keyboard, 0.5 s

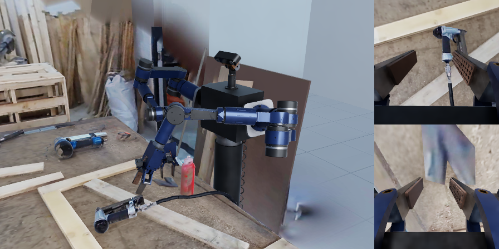R -99 821 1510, -1 100 -1, -93 -1 -37, 49. L -187 655 1107, -45 88 -12, -31 -3 95, 62. Base. Camera 841, 0 34 94, 100 0 0

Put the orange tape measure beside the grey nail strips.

R> a10 r34 w23 e5 l1 z7 L> z2 B 0 0 0.1
